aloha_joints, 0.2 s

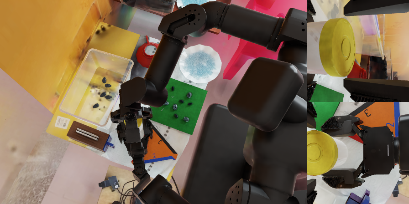R joints -89 -7 112 -87 -26 50 52, 431 28 100, 0 0 -100, 90 43 0, 82. L joints -12 21 -35 -63 16 -22 -38, 441 6 40, 45 -87 -21, -89 -46 0, 71. Camera 252 300 1317, 10 -29 -95, -95 -32 0
[-0.207, 0.372, -0.612, -1.093, 0.285, -0.388, -0.672, 0.86, -1.558, -0.129, 1.952, -1.527, -0.446, 0.879, 0.900, 1.00]

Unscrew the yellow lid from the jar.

[-0.207, 0.372, -0.612, -1.093, 0.285, -0.388, -0.672, 0.36, -1.520, -0.143, 1.923, -1.530, -0.376, 0.887, 0.934, 0.51]
